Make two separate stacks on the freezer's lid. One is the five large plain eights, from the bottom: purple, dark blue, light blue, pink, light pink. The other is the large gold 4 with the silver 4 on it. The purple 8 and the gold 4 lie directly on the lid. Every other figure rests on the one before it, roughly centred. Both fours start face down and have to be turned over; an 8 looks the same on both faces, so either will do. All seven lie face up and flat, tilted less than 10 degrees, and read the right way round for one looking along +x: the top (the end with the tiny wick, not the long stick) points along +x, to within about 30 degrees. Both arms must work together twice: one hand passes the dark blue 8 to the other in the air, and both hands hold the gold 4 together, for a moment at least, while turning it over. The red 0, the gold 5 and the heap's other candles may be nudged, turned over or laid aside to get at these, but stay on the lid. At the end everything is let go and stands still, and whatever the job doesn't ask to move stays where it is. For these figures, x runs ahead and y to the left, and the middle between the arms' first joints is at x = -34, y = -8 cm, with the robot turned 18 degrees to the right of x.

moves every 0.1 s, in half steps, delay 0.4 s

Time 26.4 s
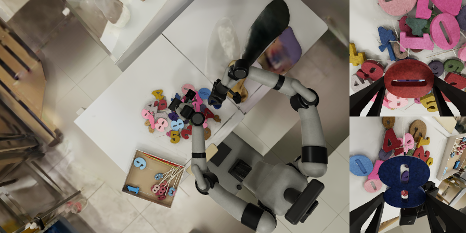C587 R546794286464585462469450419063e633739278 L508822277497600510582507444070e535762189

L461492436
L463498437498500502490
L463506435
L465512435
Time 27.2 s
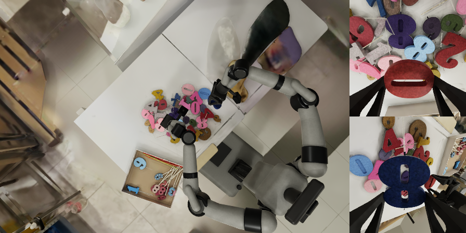C587 R546794286464585462469450419063e633739278 L498818254498600508583506444070e527757168

L470540444
L475544445
L475550447
L476554451498500500490
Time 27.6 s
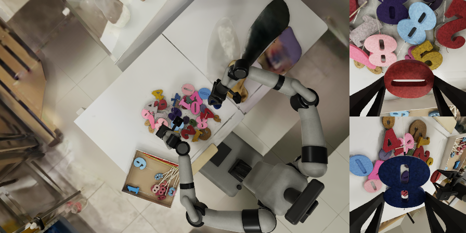C587 R546794286464585462469450419063e633739278 L492823241497600506583506444070e525757158

L485540468
L489538482
L489544486
L492542489
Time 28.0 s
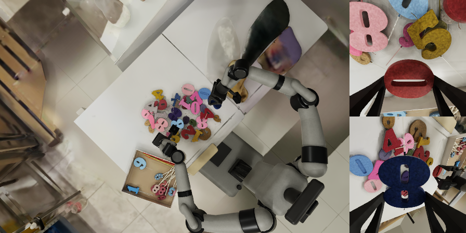C587 R546794286464585462469450419063e633739278 L487831231497600505583506444070e525760150

L496538490
L496522499
L496514501
L497510505500502502516
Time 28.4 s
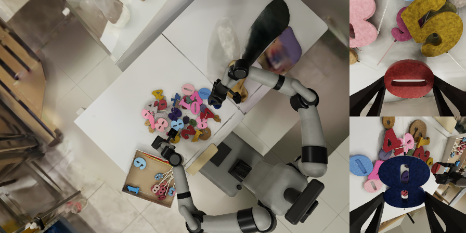C587 R546794286464585462469450419063e633739278 L486838227498600505583505444070e525762148

L496510503500502502516
L496508503500500502514
L498506502
L498502502
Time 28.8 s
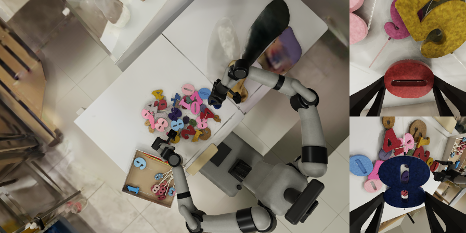C587 R546794286464585462469450419063e633739278 L485841226498600505583504445070e525764148

L498498502
L502480500
L503466495
L509448503
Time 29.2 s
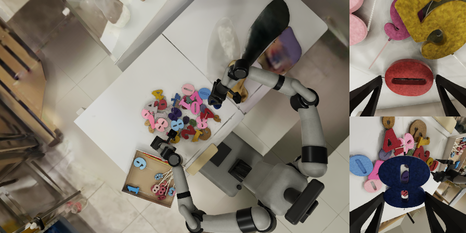C587 R546794286464585462469450419063e633739278 L485841226498600505583504444084e525764148

L515442508
L528448534500502498500
L537456553498504498500
L538472569
L533480574500504498500
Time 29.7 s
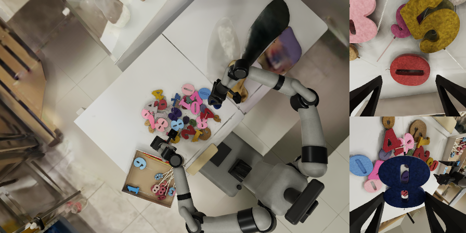C587 R546794286464585462469450419063e633739278 L486833227497600506583506445084e525761148

L525486565498504498500
L525492565
L528494570
L529498566498504498500
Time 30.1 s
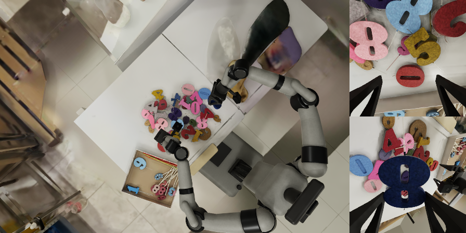C587 R546794286464585462469450419063e633739278 L492825238498600505582504443084e525758155

L529502566
L526504569
L527504566
L528508558500504498500
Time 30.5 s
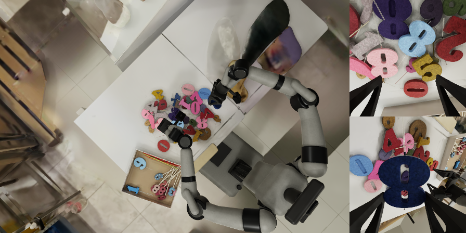C587 R546794286464585462469450419063e633739278 L497823251499600504582503443084e527759167

L520510547
L514512536e521492541
L513512530e520490535
L507502519
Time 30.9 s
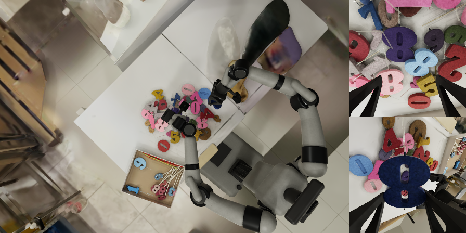C587 R546794286464585462469450419063e633739278 L502825263500600503581502442084e530760180

L509506515500504500500
L504512512
L504514512
L504514513
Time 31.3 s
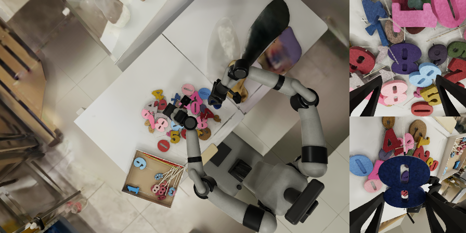C587 R546794286464585462469450419063e633739278 L503827269501600503581501442084e534759187

L502512512
L501514506
L501516504
L498512502e505496505
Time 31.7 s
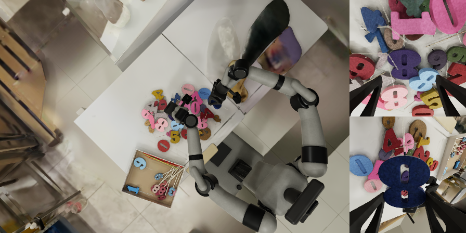C587 R546794286464585462469450419063e633739278 L505828271502600502580500441084e535760189

L498508502e503494506
hold
L503498504
hold
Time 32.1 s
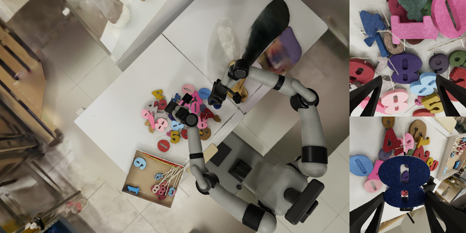C587 R546794286464585462469450419063e633739278 L505830272501600503580500441084e536760191

hold
hold
hold
L498506502
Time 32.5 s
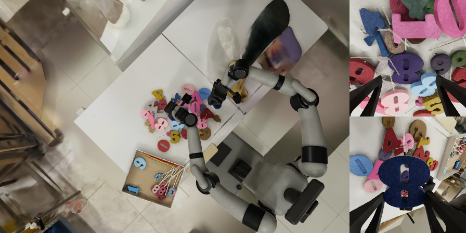C587 R546794286464585462469450419063e633739278 L505831272501600502581500441084e537760191

L496510503500496498500
L497520505501492496500
L497526505501492496500
L498534500
L500532500
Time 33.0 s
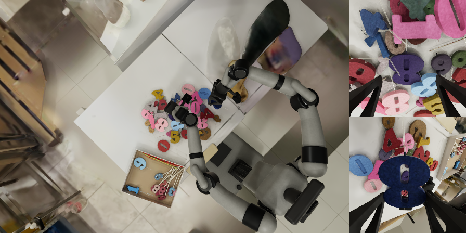C587 R546794286464585462469450419063e633739278 L505831272501600502581501441084e537760192

L502520502
L500516502
L498518500
L498518498
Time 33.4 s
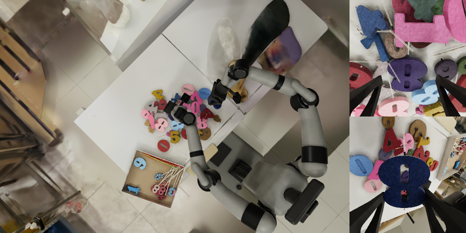C587 R546794286464585462469450419063e633739278 L504836273503600503583499444084e538762194

L498518498
L498514500
L502510502500504500500
L504510499500508498500
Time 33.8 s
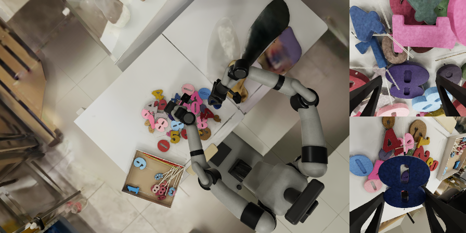C587 R546794286464585462469450419063e633739278 L505839273503600503583499444084e539764195

L506510499500514498500
L506508497500518500500
L503508493498516500500
L501508494498512500500
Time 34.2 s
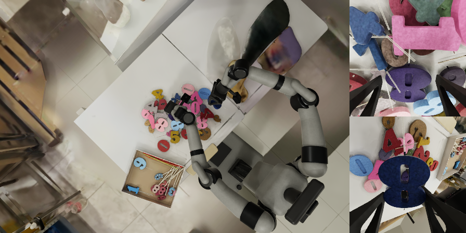C587 R546794286464585462469450419063e633739278 L505840274503600504581500442084e540764195

L501506494498506498500
L501506492
L501506492
L501506492
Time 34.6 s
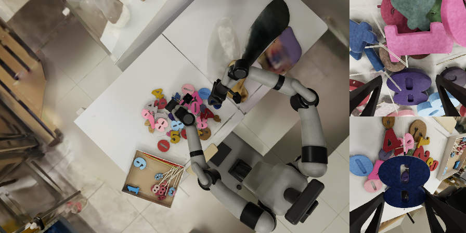C587 R546794286464585462469450419063e633739278 L506840275503600505574501433084e539765194

L501506492
L499506492
L499506494
L499506494
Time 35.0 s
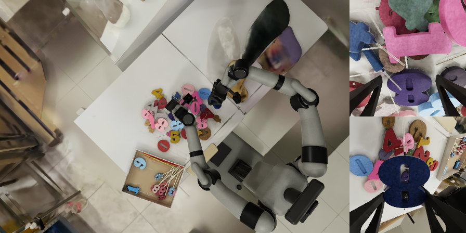C587 R546794286464585462469450419063e633739278 L506840276503600505573501432084e539765194

L501504496
L497504492
L496504490
L495504493498500500460
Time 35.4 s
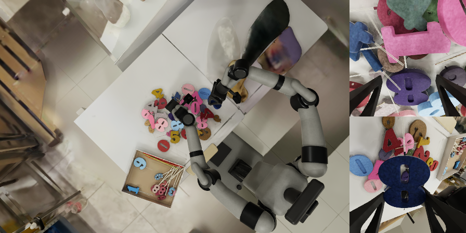C587 R546794286464585462469450419063e633739278 L506840275503600504573501432084e539765194

L493502497498500500460
L496502499498500500460
L496500501500498500460
L498500502500498500460
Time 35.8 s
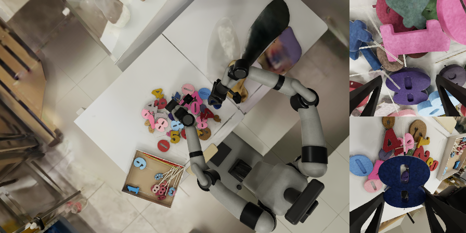C587 R546794286464585462469450419063e633739278 L505840275503600504573501431077e538765193

L501498504500500502460
L505494503495500507490
L507488507490500512490
L502480502483500517490
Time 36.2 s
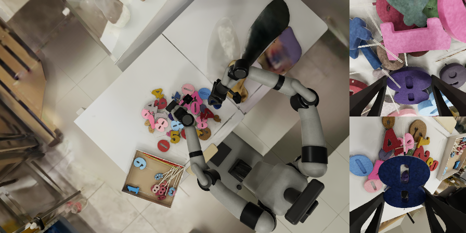C587 R546794286464585462469450419063e633739278 L505840275504600504573500432068e539764194

L500476498479502520490
L490474489481502517490
L481476485484500515490
L472476478490500514490
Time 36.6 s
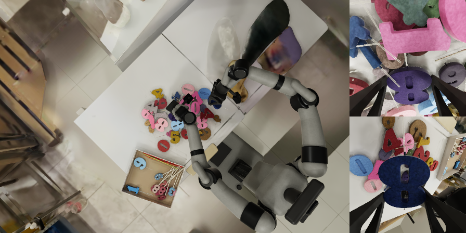C587 R546794286464585462469450419063e633739278 L505839274499600498573500432068e540763196

L470476477494502511490
L472472478499504506490
L474472478502504502490
L482468479508508497490e471468458
